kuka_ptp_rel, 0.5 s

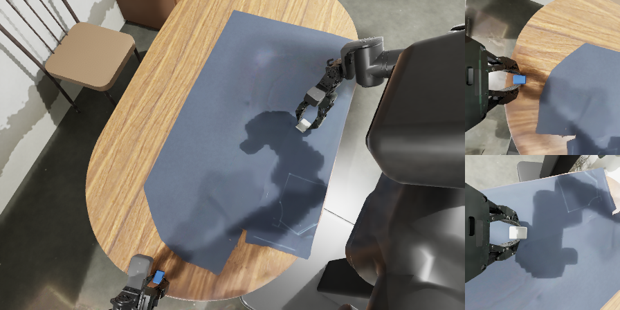R joints 26 -51 7 -94 14 6 51, 227 -374 14, 8 33 -94, 97 -23 0, 41. L joints -11 46 -29 -77 -12 15 -57, 383 337 13, 10 -33 -94, -96 -29 0, 30. Camera 187 222 986, 20 -33 -92, -86 -51 0

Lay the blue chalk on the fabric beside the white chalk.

R: PTP_REL {A1 -0.01, A2 0.00, A3 -0.01, A4 0.01, A5 -0.01, A6 0.00, A7 0.09}
R: GRIP(24.2)
L: PTP_REL {A1 0.07, A2 0.06, A3 0.04, A4 -0.18, A5 0.01, A6 0.07, A7 -0.08}
L: GRIP(13.9)
